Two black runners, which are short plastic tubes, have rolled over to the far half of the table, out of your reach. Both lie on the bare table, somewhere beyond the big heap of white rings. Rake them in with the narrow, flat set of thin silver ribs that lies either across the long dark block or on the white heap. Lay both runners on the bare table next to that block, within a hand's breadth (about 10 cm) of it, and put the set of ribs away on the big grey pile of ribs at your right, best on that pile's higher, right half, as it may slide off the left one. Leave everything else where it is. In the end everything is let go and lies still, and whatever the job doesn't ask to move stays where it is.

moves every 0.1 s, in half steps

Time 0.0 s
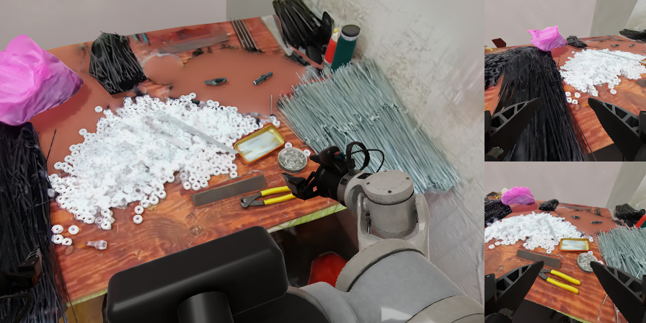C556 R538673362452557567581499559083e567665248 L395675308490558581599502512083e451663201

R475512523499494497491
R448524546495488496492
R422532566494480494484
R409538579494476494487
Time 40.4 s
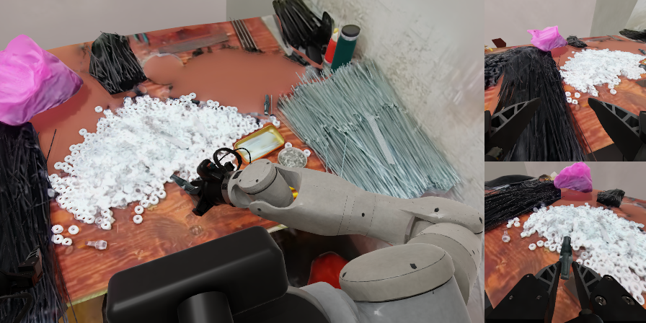C556 R472694355431564535544499590019e589641308 L395675308490558581599502512083e451663201

R471550437498486499490e485530482
R480560455e483538475
R490566467
R493560478
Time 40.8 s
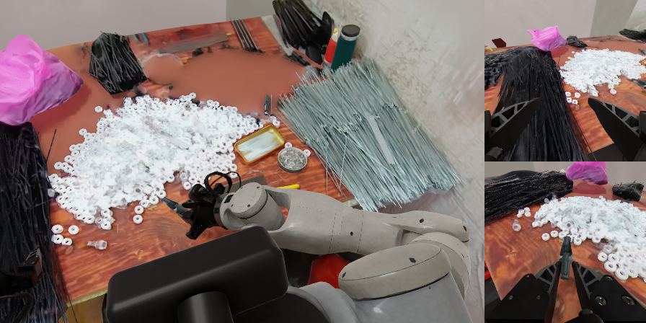C556 R468705347430564532541500591019e586646305 L395675308490558581599502512083e451663201

R498548489
R500536494
R503520499
R501508498
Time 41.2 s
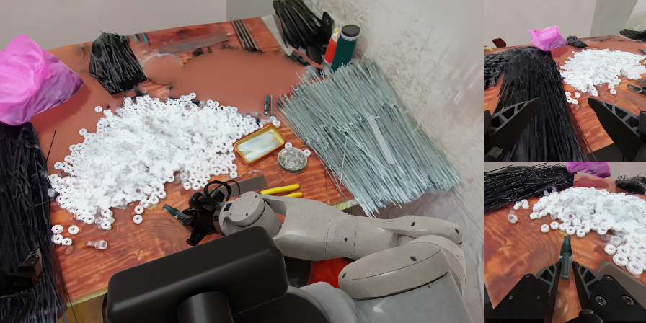C556 R468711346430564532541500591019e585648304 L395675308490558581599502512083e451663201

hold
hold
R499500497500500500518
R499500497500500500518
R501502498500500500515
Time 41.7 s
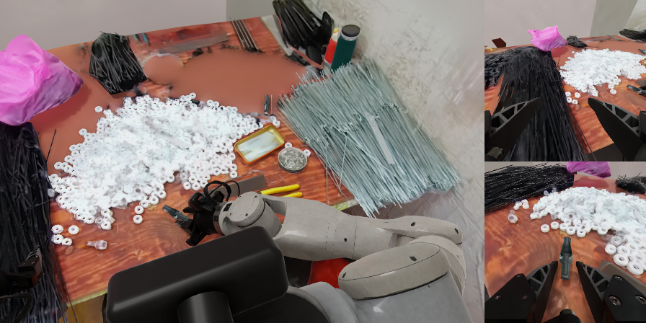C556 R468711346430564531541500591035e585648304 L395675308490558581599502512083e451663201

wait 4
R500498500
hold
R505472498
R510446495
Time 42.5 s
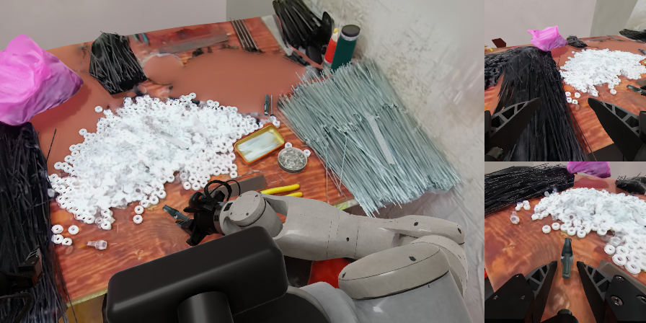C556 R469708345430564531541500591036e586647304 L395675308490558581599502512083e451663201

R513432511
R517430523
R528428560
R535428588
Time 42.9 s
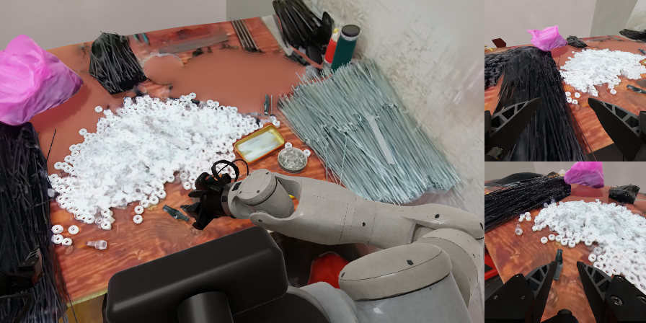C556 R473695352430564530540501592036e590642305 L395675308490558581599502512083e451663201

R549452610502524501500e508490501
R556474613501546503500e500518483
R560496603496550505500
R566502610497550503500
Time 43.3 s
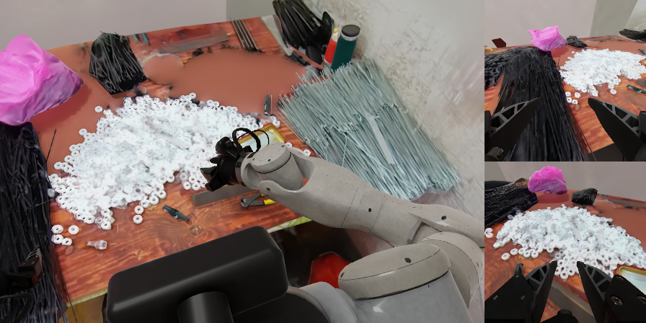C556 R485690375441563550565502576036e590643305 L395675308490558581599502512083e451663201

R569504613499552504500
R565504611499550504500
R567504612497550503500e452540498
R566500614497552503500e442542503
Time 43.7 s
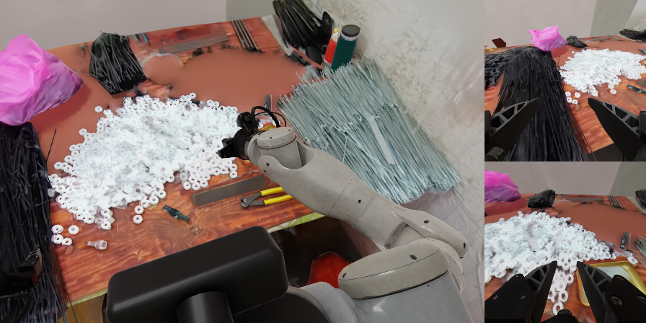C556 R497691395458563565586504551036e584648304 L395675308490558581599502512083e451663201

R569500613498552506500
R566500614498550506500
R565500611499552504500
R560502608499552504500
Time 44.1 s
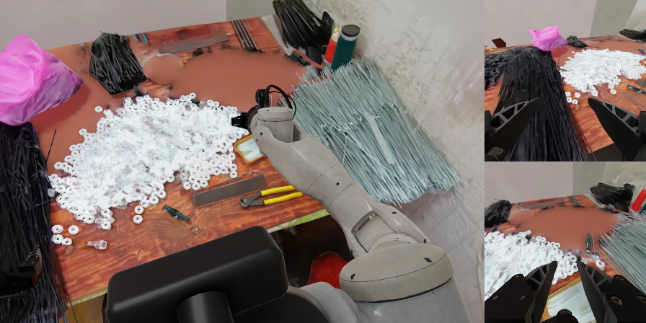C556 R513693420487564576599507511036e570652310 L395675308490558581599502512083e451663201

R552510594499530504500
R549514585499510502500e464478538
R550522576e470476536
R542526569
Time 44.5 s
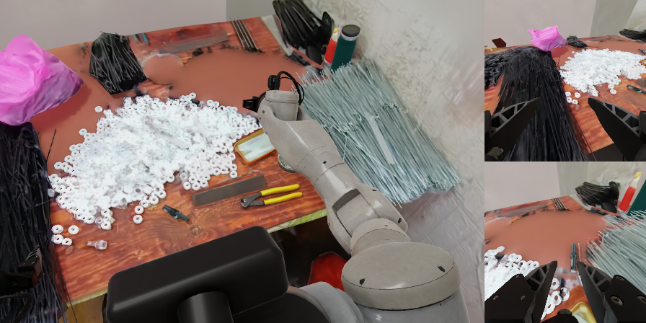C556 R521696435492564577600508503036e562649317 L395675308490558581599502512083e451663201

R526514541
R510502514
R495498502
R497496501
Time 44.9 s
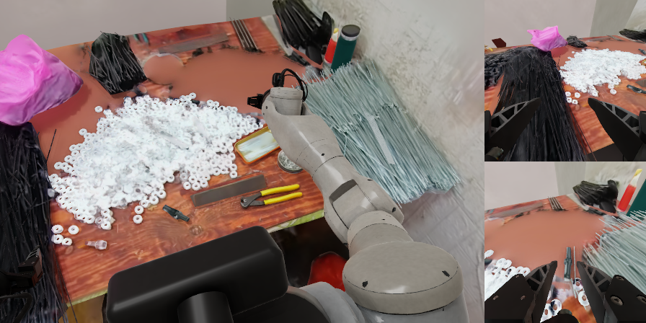C556 R525699440493564576600508502036e560647320 L395675308490558581599502512083e451663201

R497496501
R497496501
R499496502
R499496502
R499496502
R499496502
R499496502
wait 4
R499516508500502500495
R499534515500502500495
R498544512500500500494
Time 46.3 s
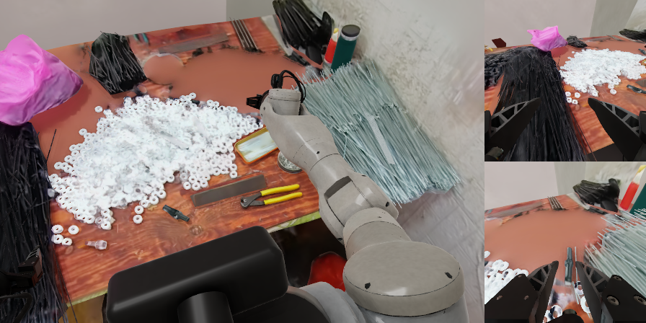C556 R524702442493564577600509502032e557645321 L395675308490558581599502512083e451663201

R501540509
R501534504
R501530504
R499524502
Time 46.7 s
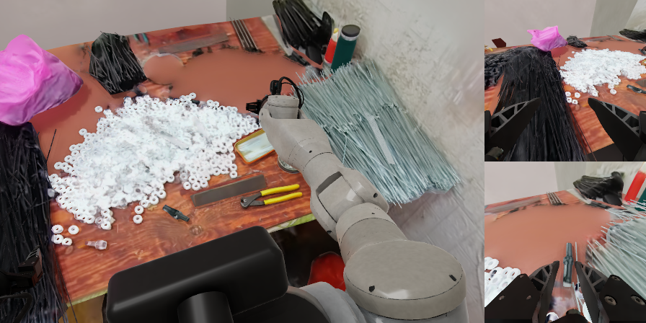C556 R524708443493563577600509502030e553644323 L395675308490558581599502512083e451663201

R500520500
R500512500498500499486
R501506498498500499486
R498502499500500500477
